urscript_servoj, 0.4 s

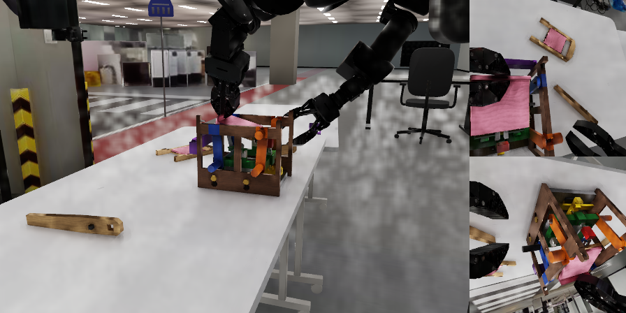R joints 7 -72 51 -113 17 5 -18, 335 -216 87, 71 50 -49, 62 -12 77, 37. L joints -54 32 -72 -110 8 53 -40, 457 -37 177, 21 -51 -83, -96 4 -27, 7. Camera 174 842 318, 27 -92 -27, -96 -28 0
servoj([0.1299, -1.2614, 0.8891, -1.9736, 0.2890, 0.0838, -0.3105]) # right
rq_move(158) # right
servoj([-0.9407, 0.5596, -1.2501, -1.9189, 0.1456, 0.9292, -0.6967]) # left
rq_move(237) # left

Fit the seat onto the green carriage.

rq_move(156) # right
servoj([-0.9233, 0.5512, -1.2624, -1.8855, 0.1346, 0.8969, -0.6812]) # left
rq_move(255) # left
